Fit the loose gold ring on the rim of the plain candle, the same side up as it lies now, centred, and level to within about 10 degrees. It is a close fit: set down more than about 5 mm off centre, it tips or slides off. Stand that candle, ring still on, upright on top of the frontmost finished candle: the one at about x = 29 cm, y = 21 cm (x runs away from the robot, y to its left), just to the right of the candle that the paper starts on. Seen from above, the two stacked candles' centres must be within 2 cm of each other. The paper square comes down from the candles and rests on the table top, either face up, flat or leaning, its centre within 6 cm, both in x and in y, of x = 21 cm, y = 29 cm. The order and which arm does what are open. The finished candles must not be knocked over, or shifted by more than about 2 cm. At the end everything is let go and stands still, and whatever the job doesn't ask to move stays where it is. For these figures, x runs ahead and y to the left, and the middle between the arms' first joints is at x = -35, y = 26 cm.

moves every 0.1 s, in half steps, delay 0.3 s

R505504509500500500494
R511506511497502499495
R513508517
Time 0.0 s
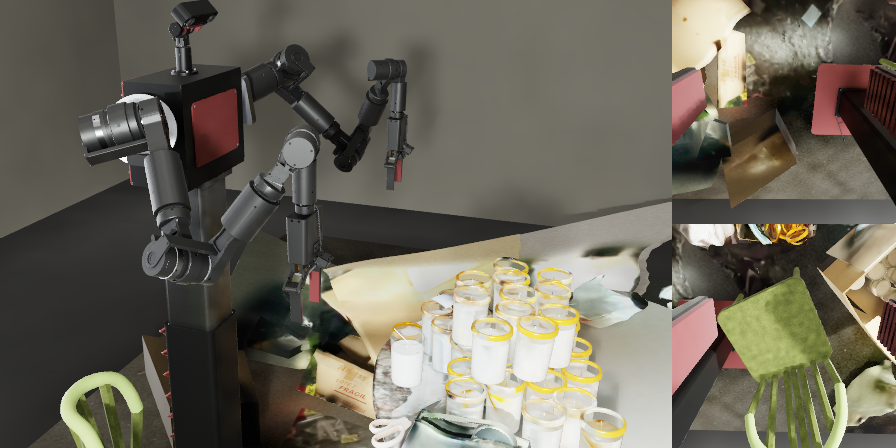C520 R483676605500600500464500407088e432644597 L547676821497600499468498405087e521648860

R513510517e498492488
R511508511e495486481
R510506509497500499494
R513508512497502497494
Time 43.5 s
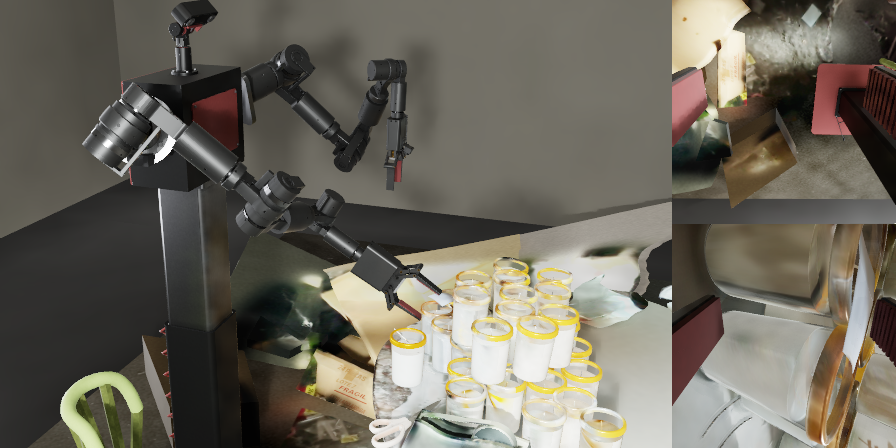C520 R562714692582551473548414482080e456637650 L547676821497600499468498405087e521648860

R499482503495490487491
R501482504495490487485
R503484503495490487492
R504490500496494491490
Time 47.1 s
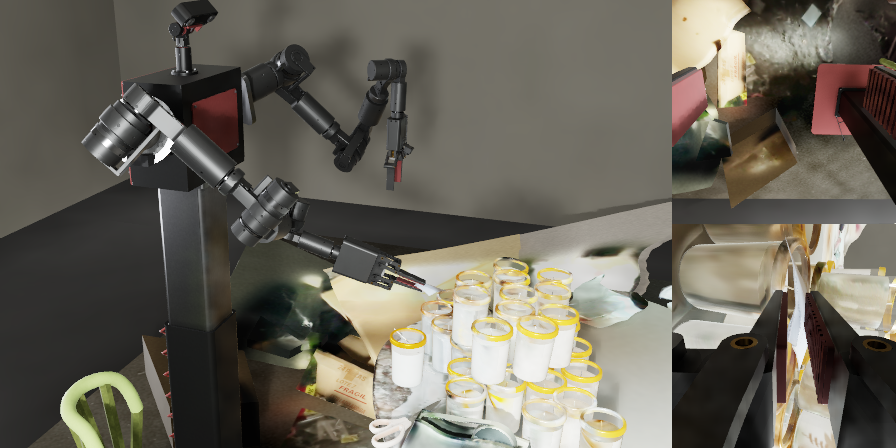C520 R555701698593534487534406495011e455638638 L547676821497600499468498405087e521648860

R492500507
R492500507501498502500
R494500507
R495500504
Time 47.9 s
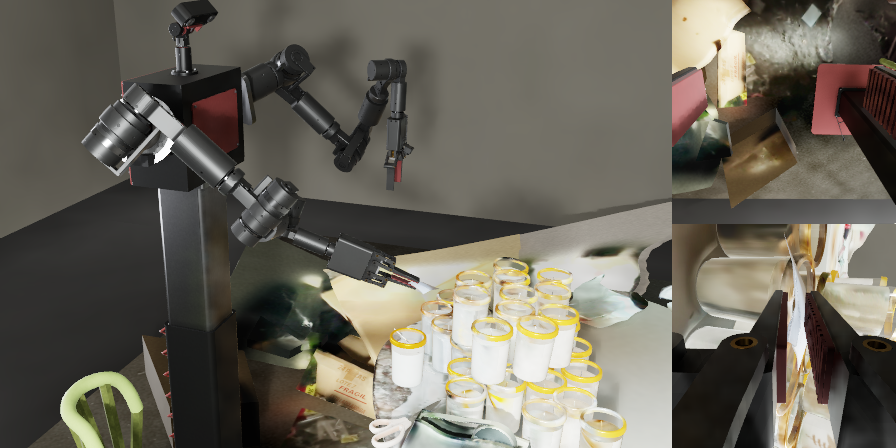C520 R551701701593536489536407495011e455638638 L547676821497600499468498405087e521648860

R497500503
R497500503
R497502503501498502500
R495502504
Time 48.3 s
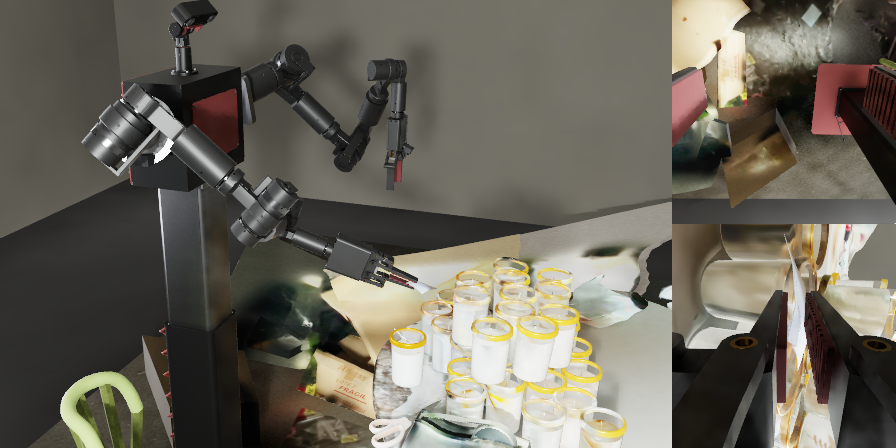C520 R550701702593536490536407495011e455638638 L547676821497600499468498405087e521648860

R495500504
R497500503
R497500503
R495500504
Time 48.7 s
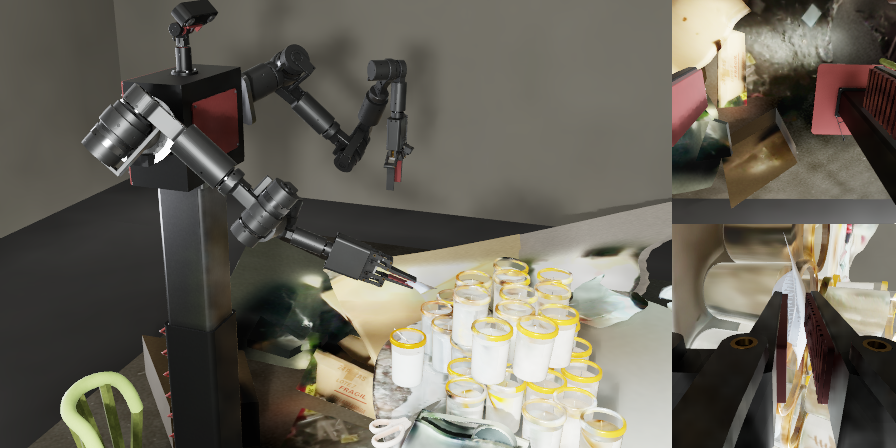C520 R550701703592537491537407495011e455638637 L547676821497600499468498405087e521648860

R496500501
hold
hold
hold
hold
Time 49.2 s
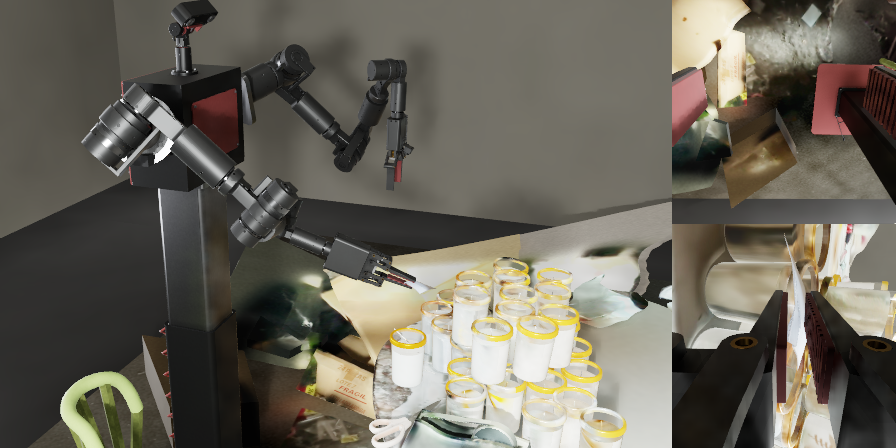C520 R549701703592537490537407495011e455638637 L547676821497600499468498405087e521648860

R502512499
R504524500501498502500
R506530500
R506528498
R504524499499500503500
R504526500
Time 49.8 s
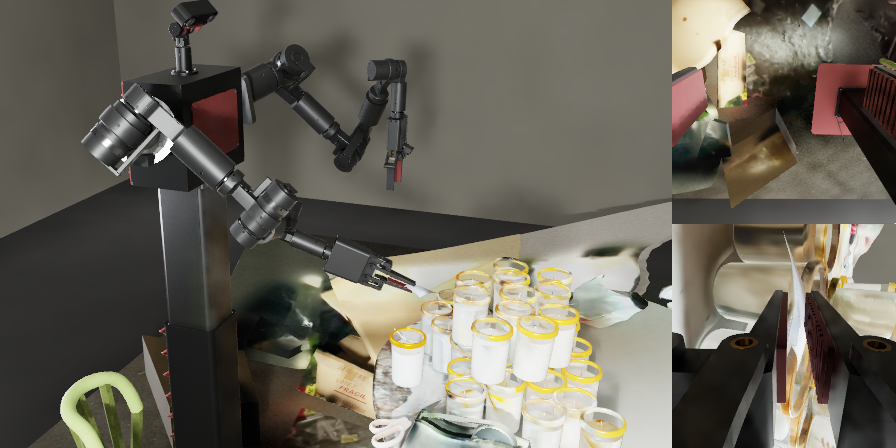C520 R549705702592538491538408496011e454639638 L547676821497600499468498405087e521648860

R506528500
R506530498501502502500
R504528499
R504528500
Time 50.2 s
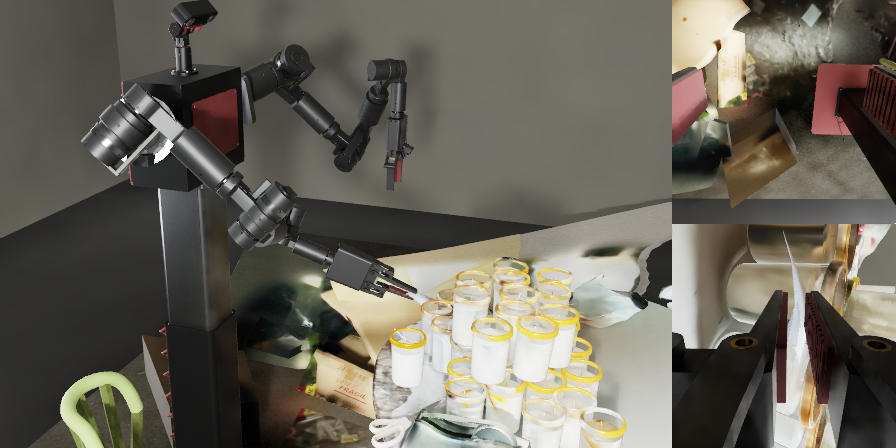C520 R551710702592539491539408496011e453640639 L547676821497600499468498405087e521648860

R506526500499500503500
R506526500
R504522500
R502520499501500504500
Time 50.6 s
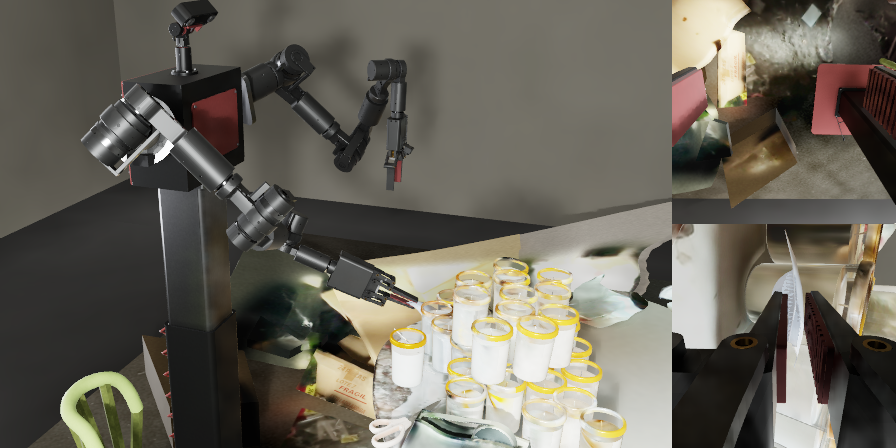C520 R551716702591540491540408496011e452642642 L547676821497600499468498405087e521648860

R500518500501500508500
R502516499501500508500
R502516499503500507500
R502514499501500508500
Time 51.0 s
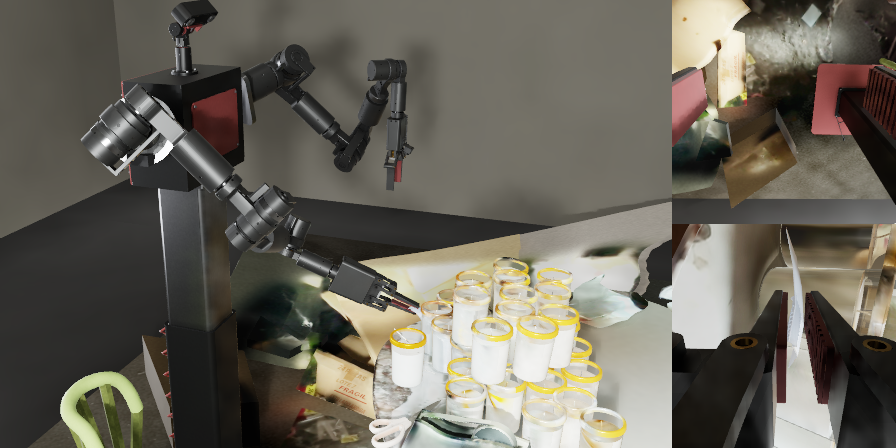C520 R552721703590542491542409496011e451643643 L547676821497600499468498405087e521648860

R502510499
R501508497501500508500
R499510498503500514500
R500508500503500514500
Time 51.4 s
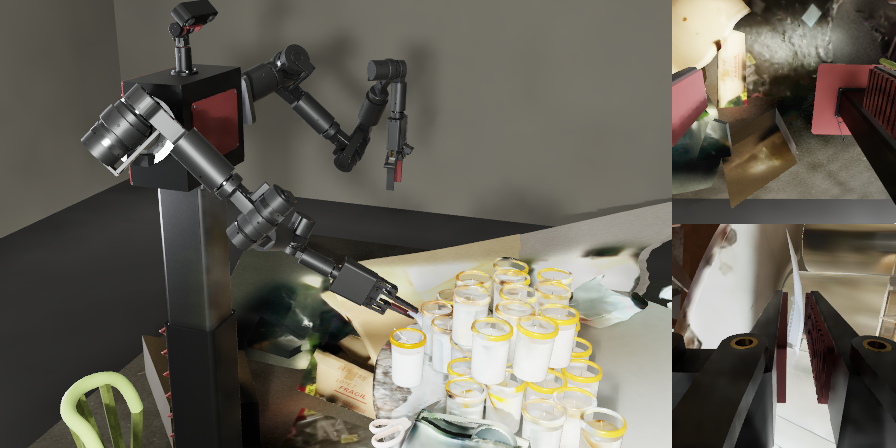C520 R552724703588547492547412496011e452642643 L547676821497600499468498405087e521648860

R500504500501500508500
R500504500501502508500
R500506500502502510500
R500506500504500509500
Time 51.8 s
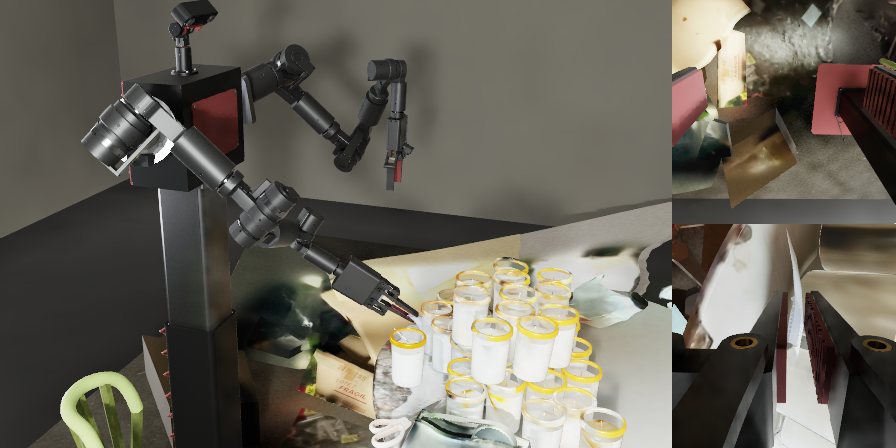C520 R552726703583555492554416495011e453640641 L547676821497600499468498405087e521648860

R499506498501500508500
hold
R500502500502500506500
R500504500501500508500
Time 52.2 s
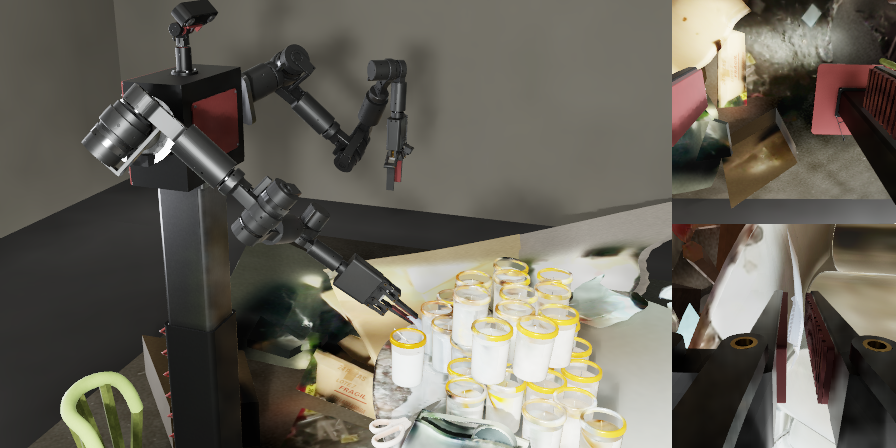C520 R551728703580560493560420494011e455638641 L547676821497600499468498405087e521648860

R501504497501502508500
R501504502503500507500
R500504500502500506500
R499504498500502506500e499502498
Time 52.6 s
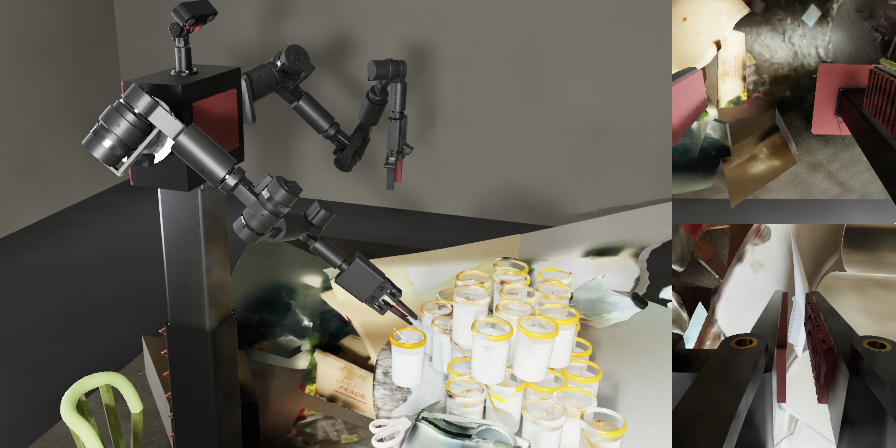C520 R551728703576564493564423494011e456637640 L547676821497600499468498405087e521648860

R499504498500500506500
R499506498503500507500
R499506498501500508500
R500504500500502506500
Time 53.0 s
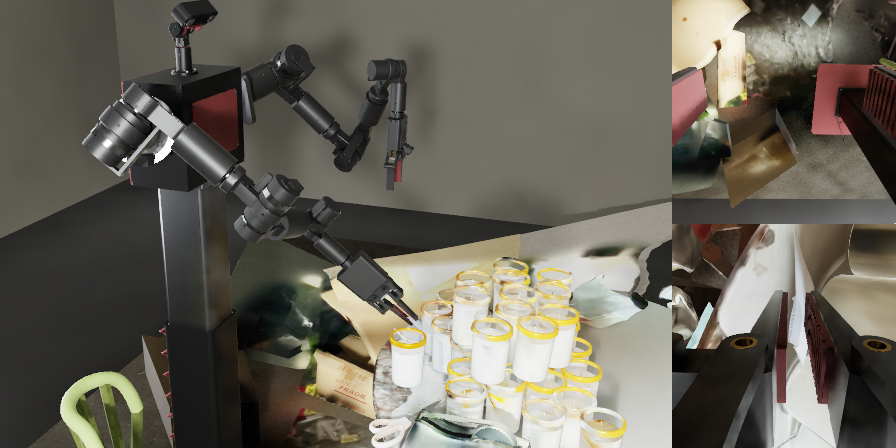C520 R551729704573568494567426494011e456636640 L547676821497600499468498405087e521648860

hold
hold
hold
hold
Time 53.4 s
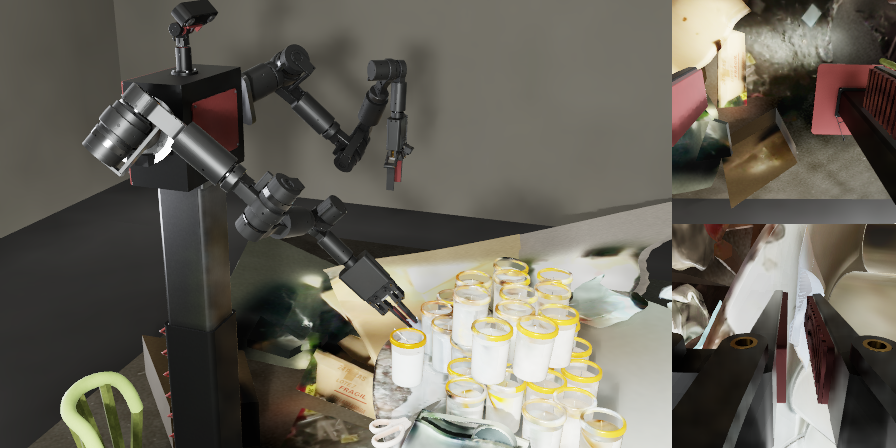C520 R551730703570571493571430493011e457636640 L547676821497600499468498405087e521648860

R500500500500500500517
R500500500500500500517
R500500500500500500513
hold
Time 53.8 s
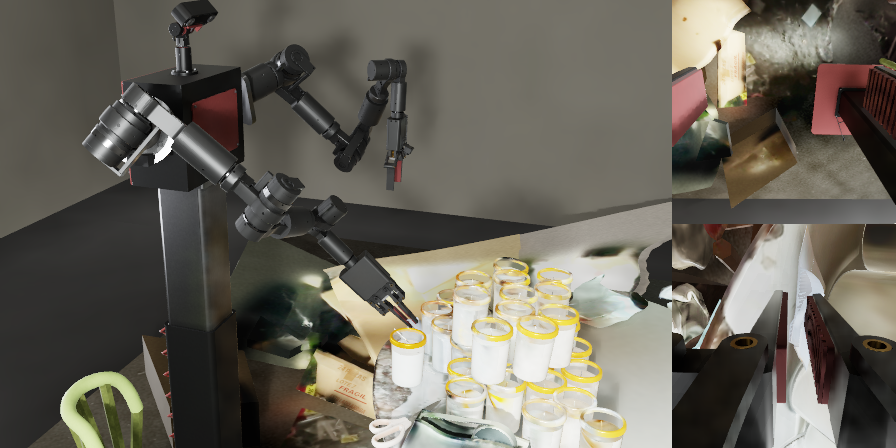C520 R551730703570571493571430493013e457636640 L547676821497600499468498405087e521648860

hold
hold
hold
R487498501500500500508
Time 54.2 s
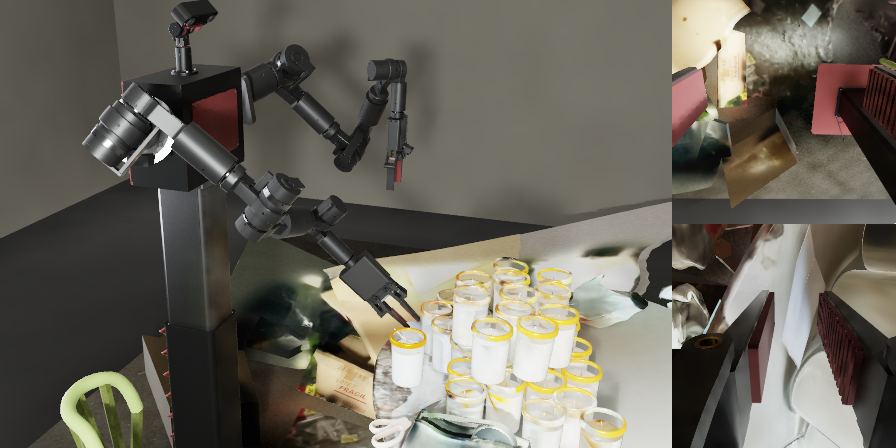C520 R551730703570571493571430493026e457636640 L547676821497600499468498405087e521648860

R477496500502500499508
R473494502502500499506
R472496500
R474478482510510498500
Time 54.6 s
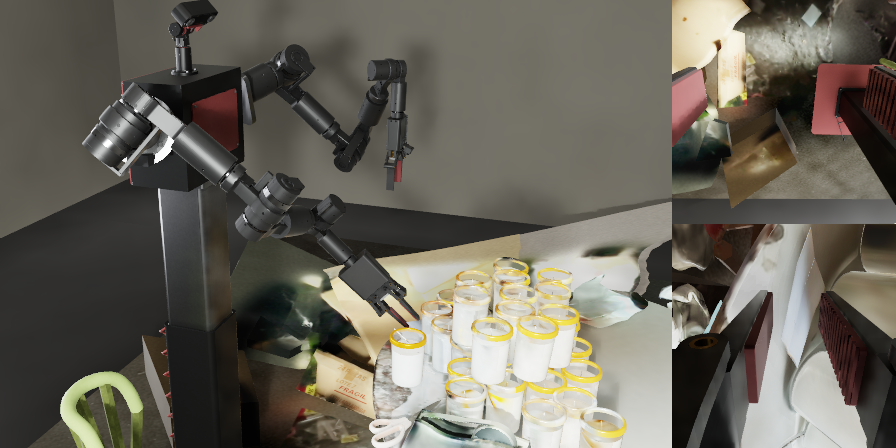C520 R549729704570571494571430492030e457636639 L547676821497600499468498405087e521648860

R474462465521518494500
R475462456525520493505
R474468450525520493505
R479478463521516494510
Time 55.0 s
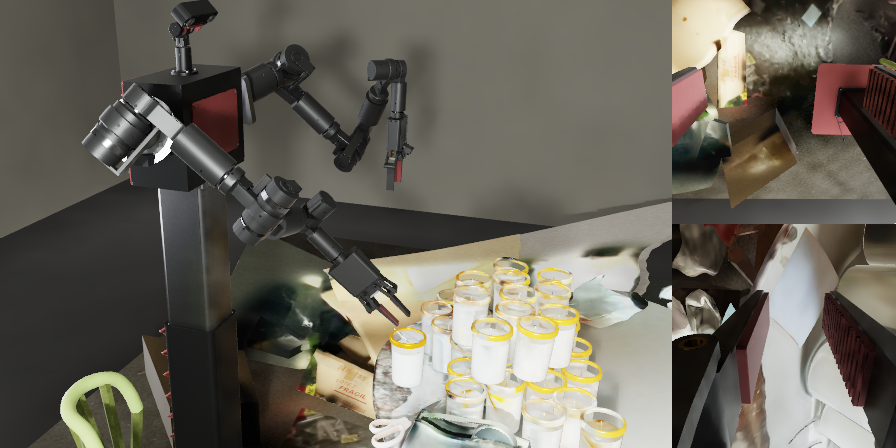C520 R543726702570571495570430484033e455636634 L547676821497600499468498405087e521648860

R483488468518514495508
R485492473516514496506
R488494479512510498500
R488494479512510498508
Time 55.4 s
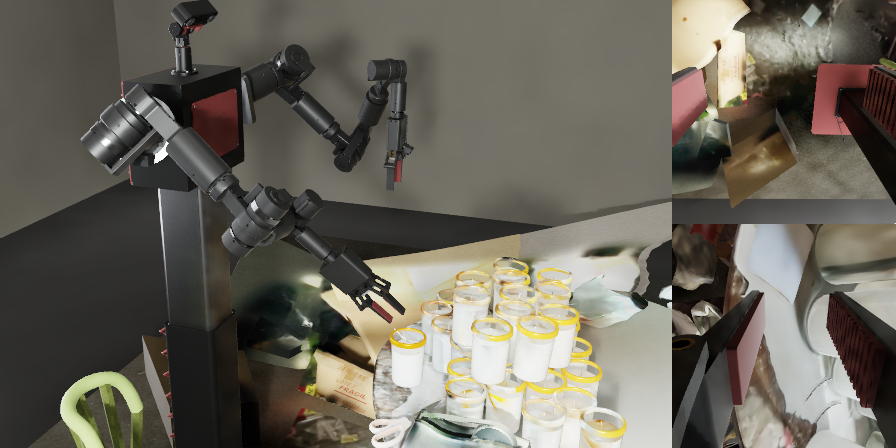C520 R539721694573568497563431463040e451637622 L547676821497600499468498405087e521648860

R488494475516512496508e472516472
R488494475516512496506e470516471
R488496475512512498500
R488496479511510496508
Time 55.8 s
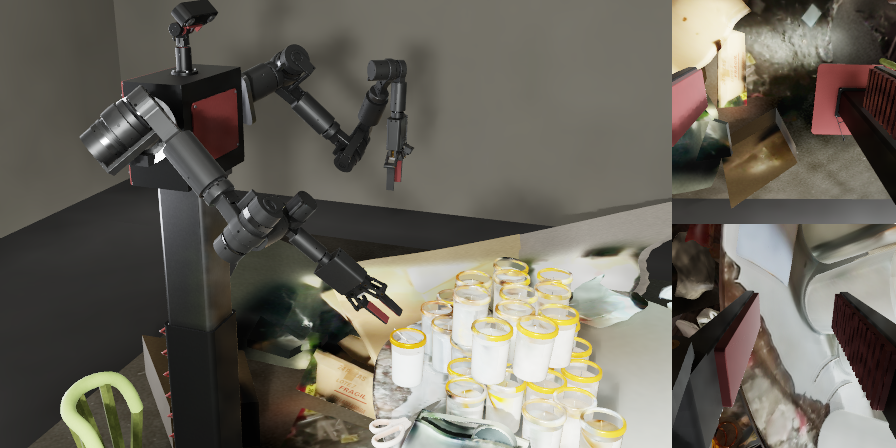C520 R536719689574567497557435450046e447639616 L547676821497600499468498405087e521648860

R487494477516512496508
R486494475516512496506
R489494476511510496500
R488496479512510498508
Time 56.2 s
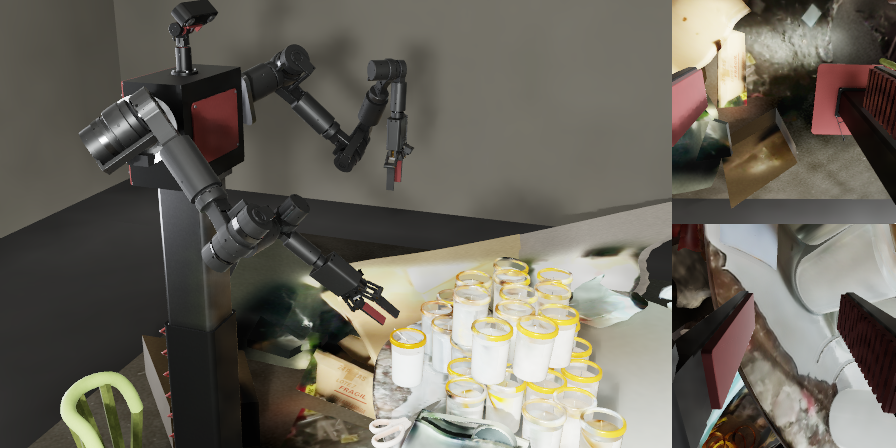C520 R534718684576565498550439439052e442641611 L547676821497600499468498405087e521648860

R487494477514512497508
R485494473516512496506
R488494479512510498500
R490496478512510498508
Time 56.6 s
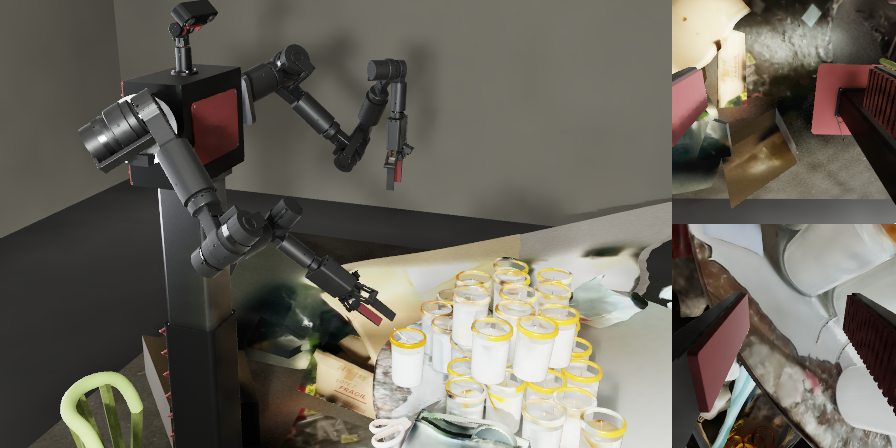C520 R531717679577564497543445428059e438642606 L547676821497600499468498405087e521648860

R489494476516512496508
R485494473516514496506e485492478
R487494477511512496500e493490481
R491494478511508496507
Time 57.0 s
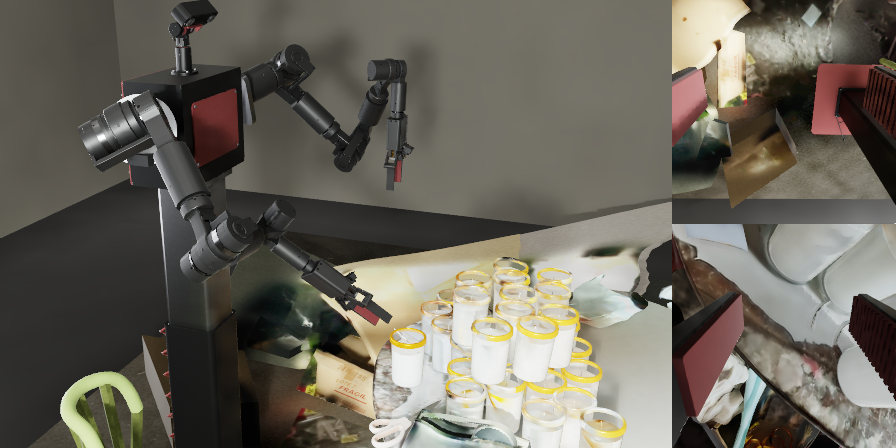C520 R529715675578562498535452419065e433643602 L547676821497600499468498405087e521648860

R491496476514510497507
R489498470514512497506
R491496476514512497500
R493498475512512498506
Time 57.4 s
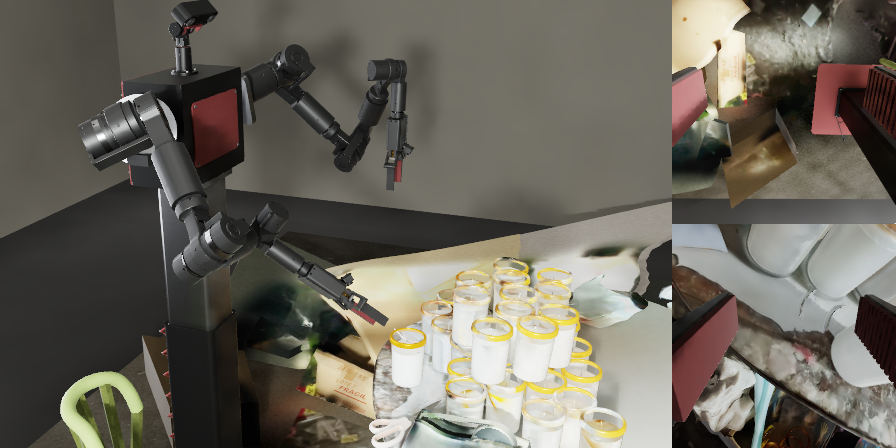C520 R527714670580560497526460412070e430642598 L547676821497600499468498405087e521648860

R494498472513512495506e491488482
R493498471513510495505e494484479
R494498472512508498500
R496498472512510498506
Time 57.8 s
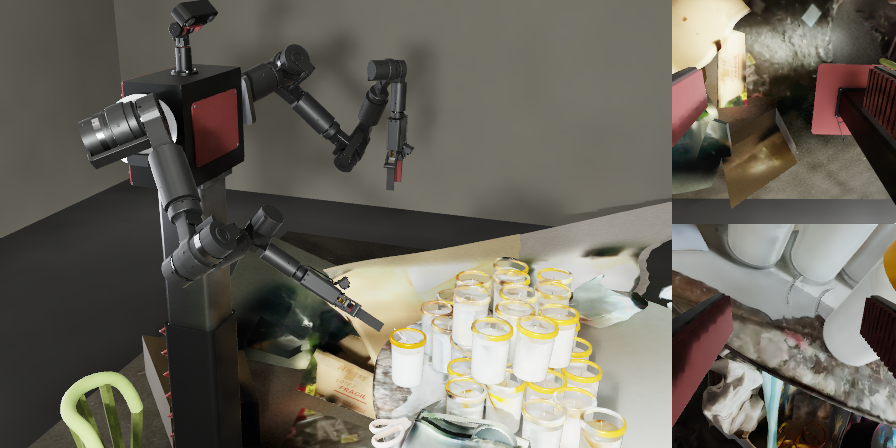C520 R526713664581558495516469406075e426642595 L547676821497600499468498405087e521648860

R497500471512512498506
R499500470511510496505
R500502472511510496500e495486482
R500502477510508498500e503482486
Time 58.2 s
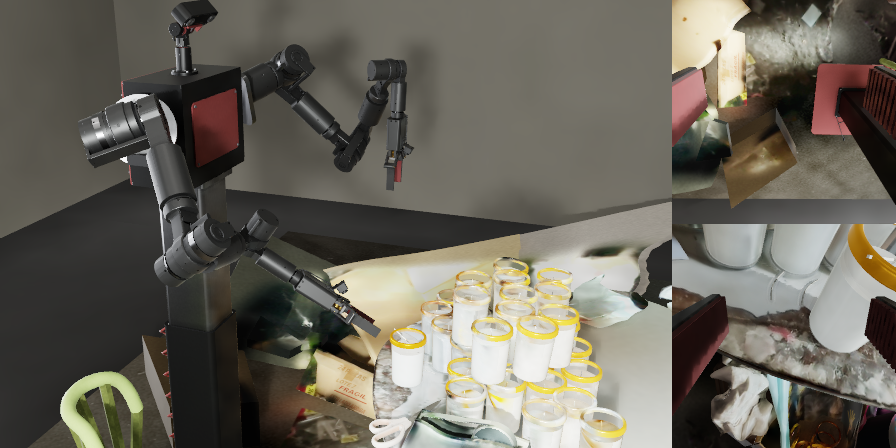C520 R524713659582557494508478403079e423640591 L547676821497600499468498405087e521648860

R502500482506504498500
R501502480506506498500
R502502482506506500500
R502504484506504500500e505486490
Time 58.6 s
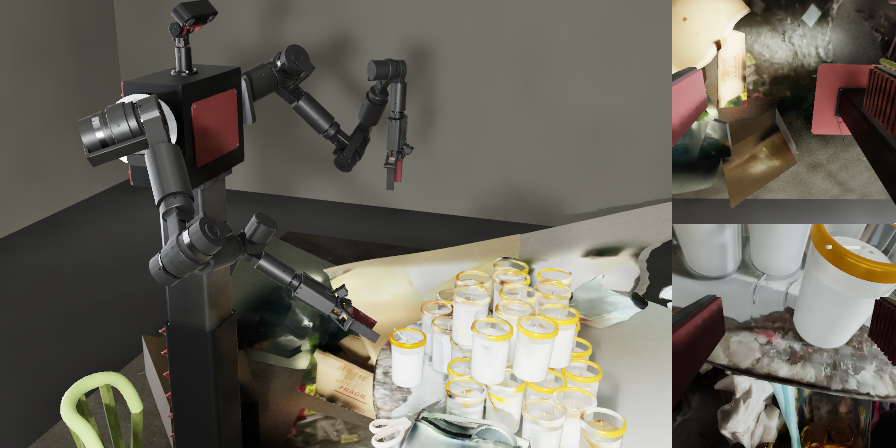C520 R525713654583555494501487401081e422638588 L547676821497600499468498405087e521648860

R502502484506504498500e507484491
R501500487504504499500
R502502489
R502502489504502499500
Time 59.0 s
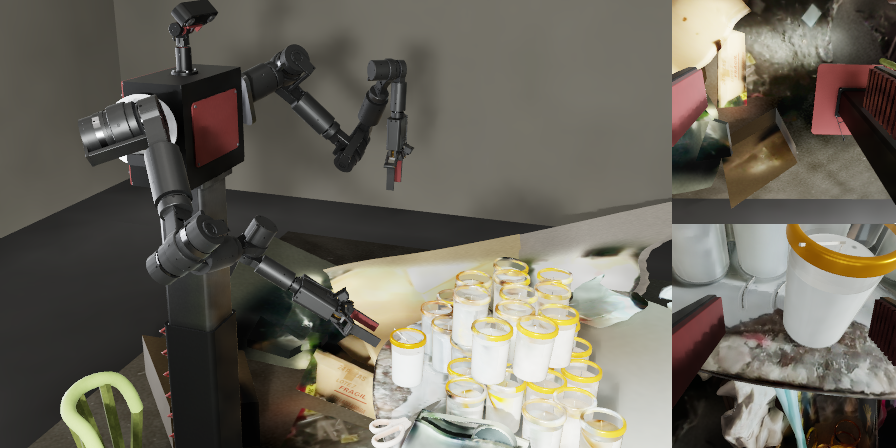C520 R525713650584555493497492400081e421636586 L547676821497600499468498405087e521648860

R502502489504504499500
R500502489e509488496
R502500493504502499500e514484497
R502500493502502499505
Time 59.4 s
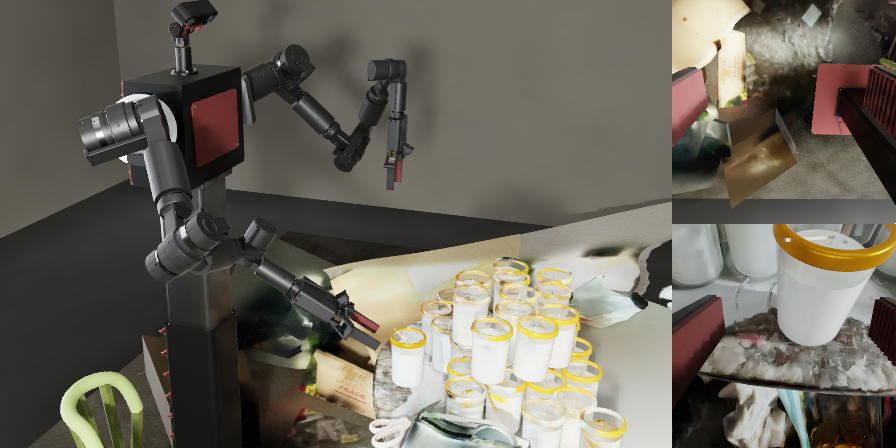C520 R525714649584554493495494400081e421635585 L547676821497600499468498405087e521648860

R502500493502502499505
R500500496
R500502494
R500502494502502499500e512488498
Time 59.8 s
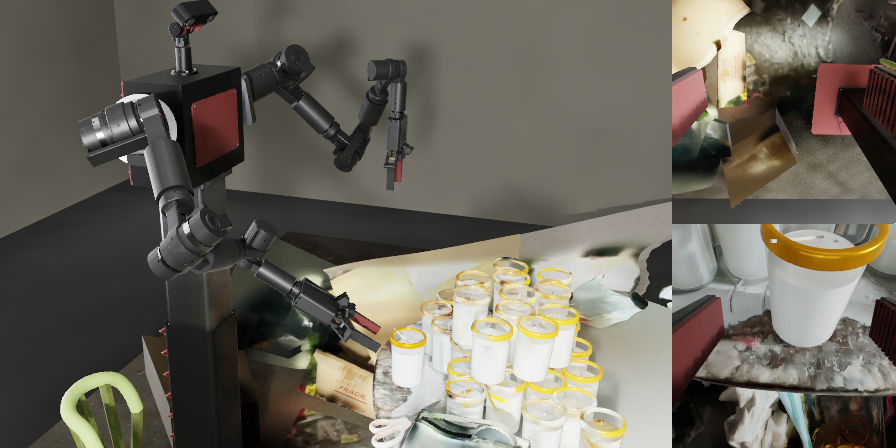C520 R526714647584554492493497400083e422633585 L547676821497600499468498405087e521648860

R502500495e516486498
R503498497
R502500495502502499500
R500502494
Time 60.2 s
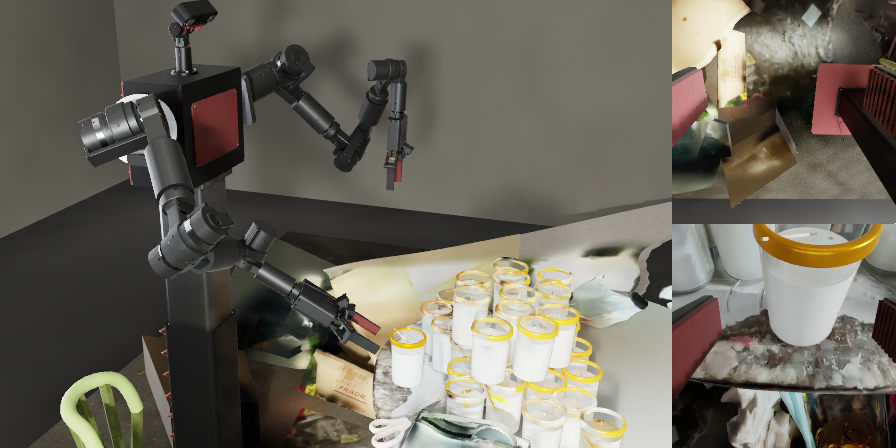C520 R526714646584554492492498400084e423632584 L547676821497600499468498405087e521648860

R500502494
R500502494502502499500e512488498
R502500495e515486499
R503498497
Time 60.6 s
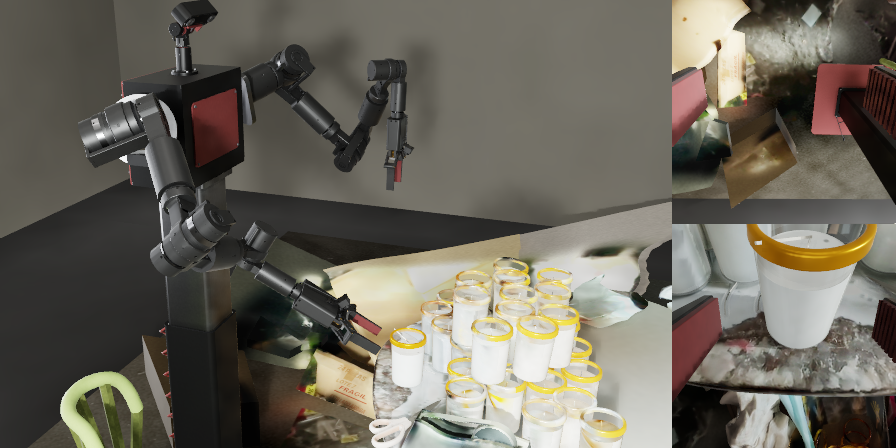C520 R526714645584553492491499400084e424631584 L547676821497600499468498405087e521648860

hold
hold
hold
hold
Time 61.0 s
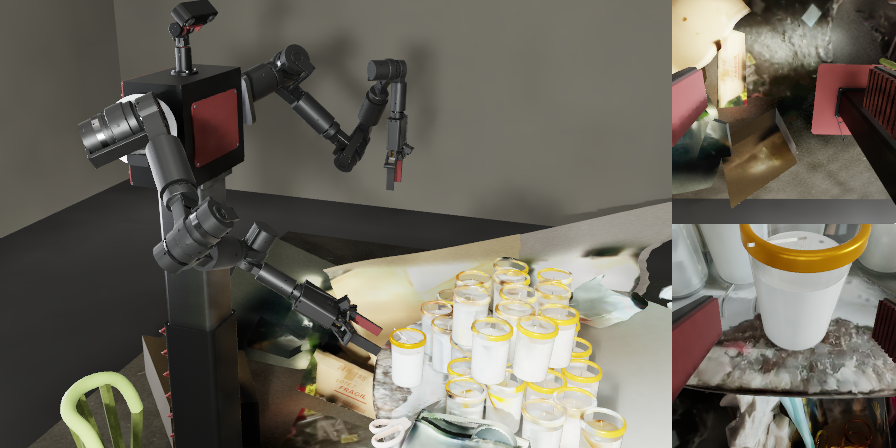C520 R527714644584553492490500400084e426630584 L547676821497600499468498405087e521648860

R509506496
R519512495503500501500
R526512494
R521508494
R520510497
R523512498
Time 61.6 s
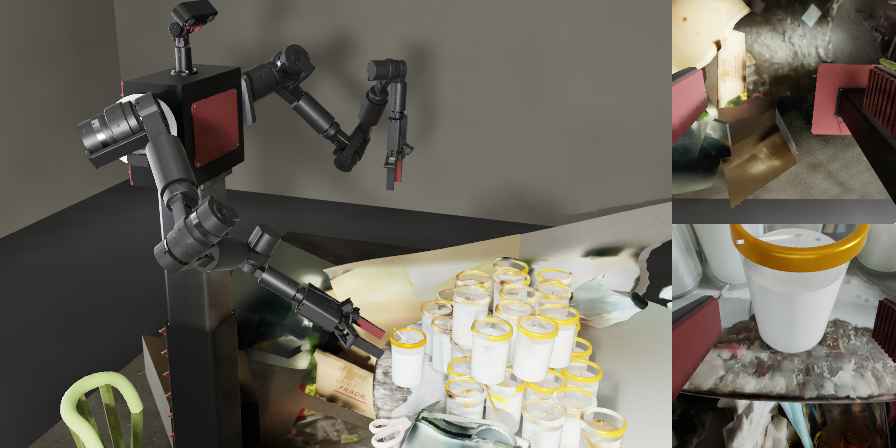C520 R529716643584553492490500400084e426629584 L547676821497600499468498405087e521648860

R523512498
R520510497
R516508498e514496508
R515508499e514498508
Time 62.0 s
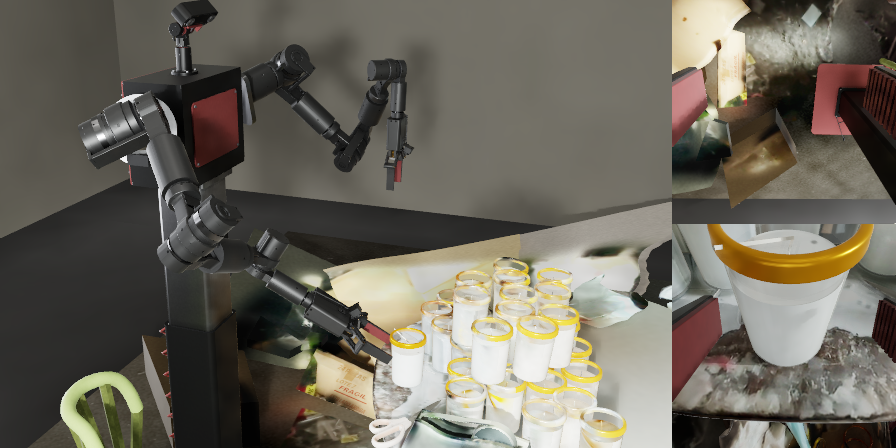C520 R533718641584553491490500401084e427630585 L547676821497600499468498405087e521648860

R517506500
R513510499
R513508499
R511506500
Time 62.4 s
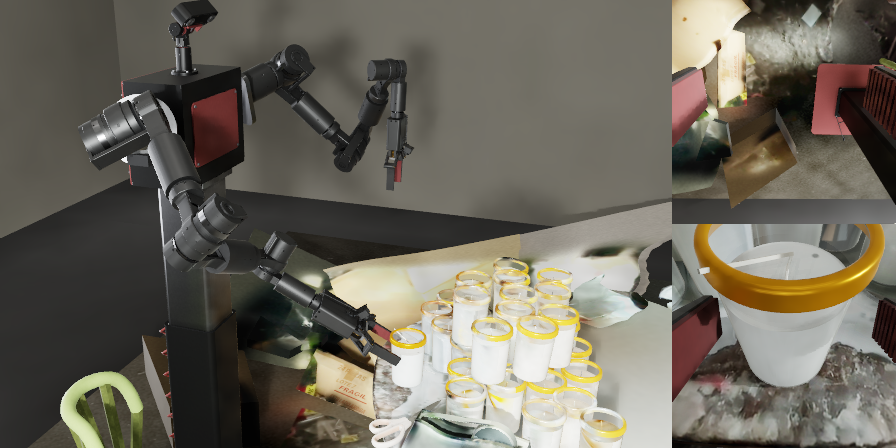C520 R538719641584553491490500401084e429630586 L547676821497600499468498405087e521648860

R510506498
R508506499
R508506499
R508504499
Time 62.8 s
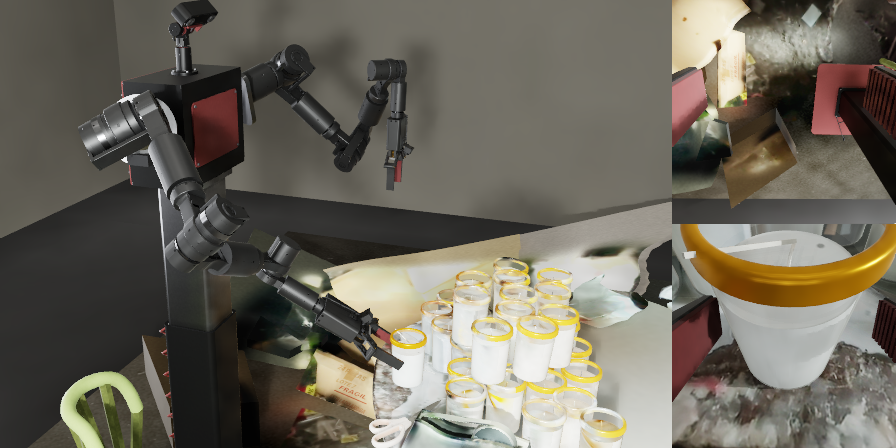C520 R539721641584553492490500400084e430630587 L547676821497600499468498405087e521648860

R504502500
R504502500
R504504500
R504504500
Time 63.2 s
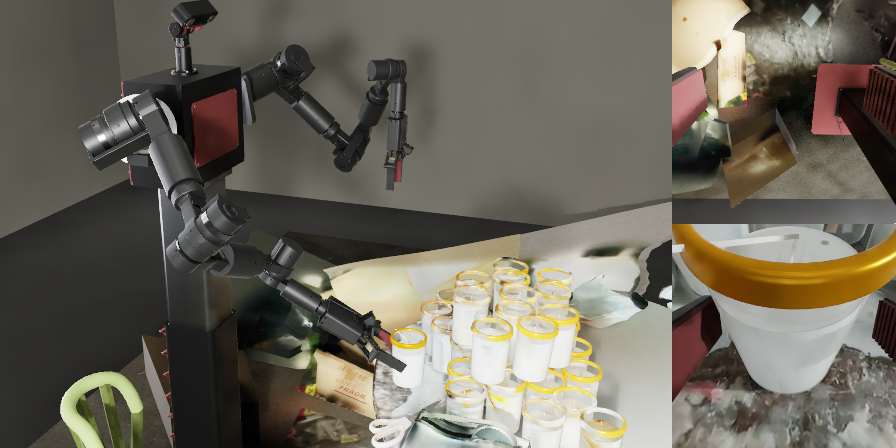C520 R541722640584553492490500401084e431631588 L547676821497600499468498405087e521648860

R504502500
R504502500
R506502500
R504502500
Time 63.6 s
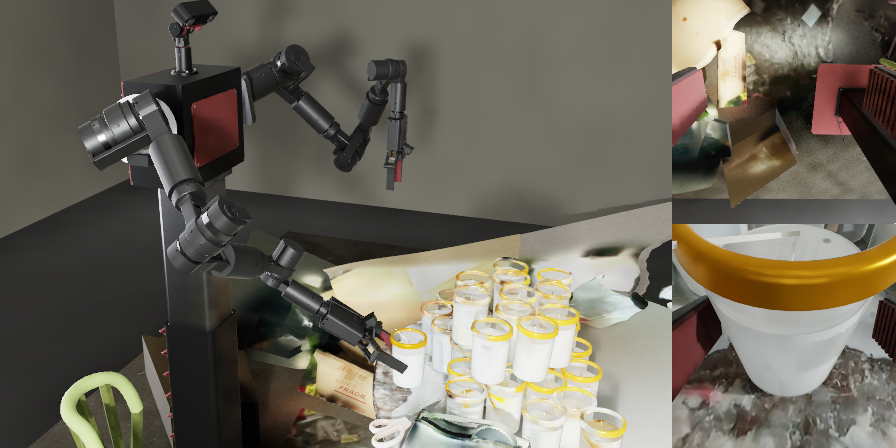C520 R541723640584554491490500401084e431631589 L547676821497600499468498405087e521648860

R504502500
R504502499
R504502500
R504504500
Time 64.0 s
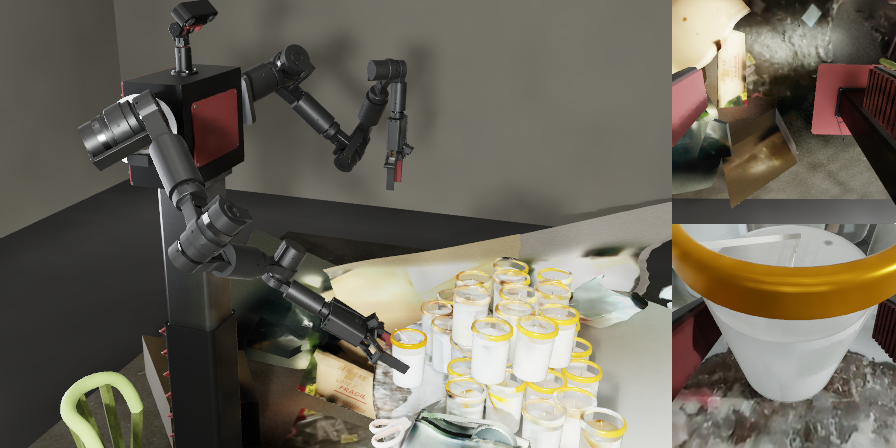C520 R542723640584553491490500401084e431632589 L547676821497600499468498405087e521648860

R504504500
R504502500
hold
R502500499502500499476
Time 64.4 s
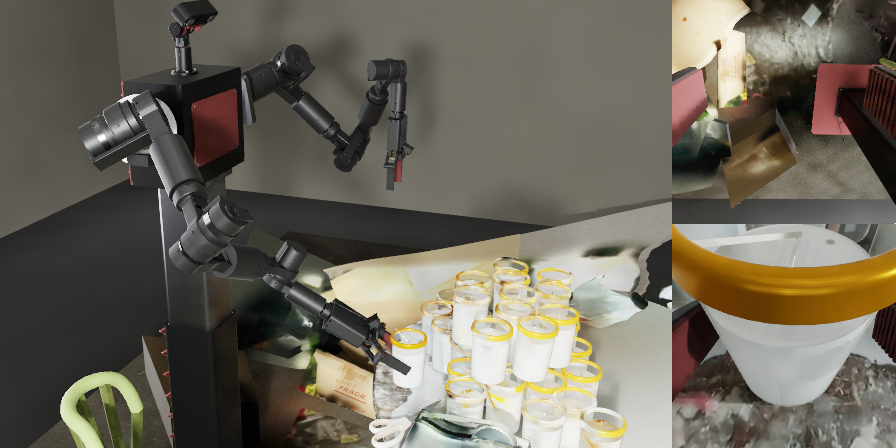C520 R543724640584554491490500401084e431632589 L547676821497600499468498405087e521648860

R500500500502500499476
R500500500500500500482
R500500500500500500487
R501500502500500500487
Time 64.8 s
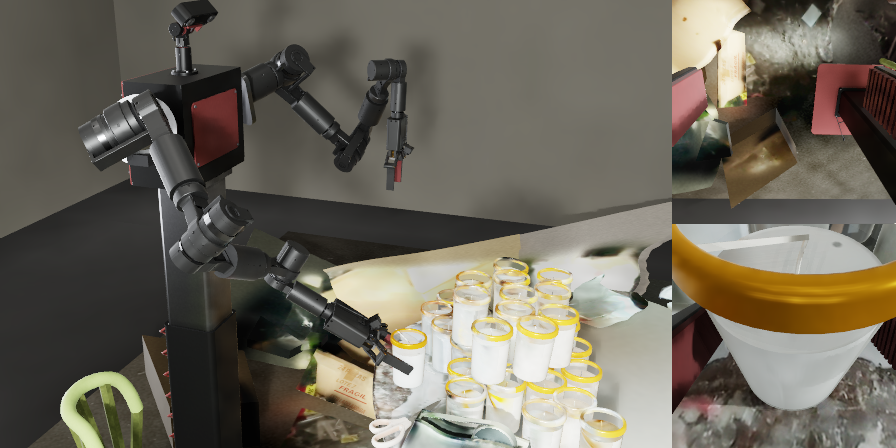C520 R544724641584553492490501400077e432632590 L547676821497600499468498405087e521648860

R500500500500500500487
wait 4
R501474504
R502446506
R504422526
R509406541
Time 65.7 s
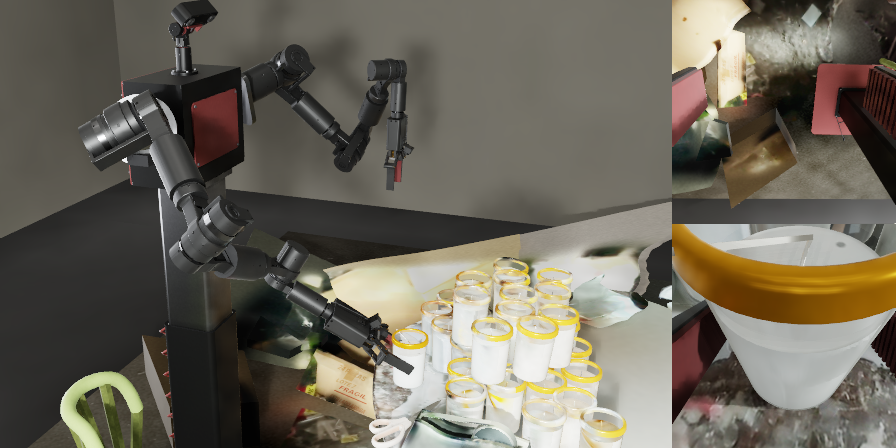C520 R544724641584554492490501401075e432631590 L547676821497600499468498405087e521648860

R511402556
R513402561
R517404566
R521410565
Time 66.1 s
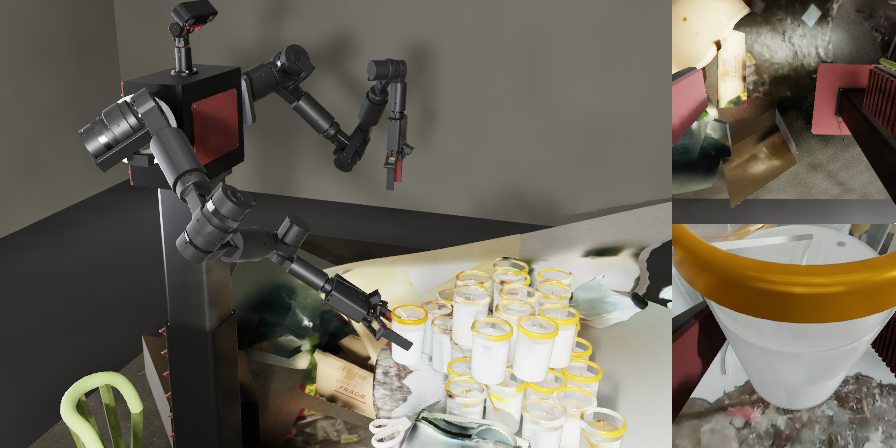C520 R544709647583555492490501401075e436625589 L547676821497600499468498405087e521648860

R523440555
R523472536
R518490525
R519492523
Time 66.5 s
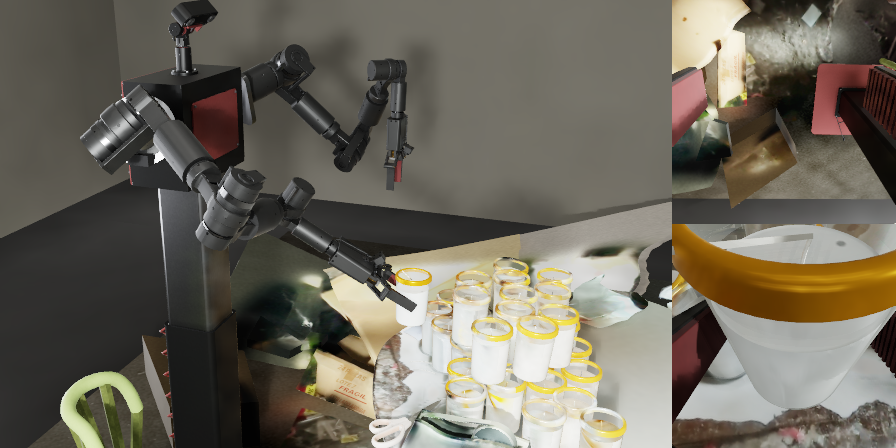C520 R547692659583555492490501401075e444621593 L547676821497600499468498405087e521648860

R519492523
R518490523
R518490525
R516492520
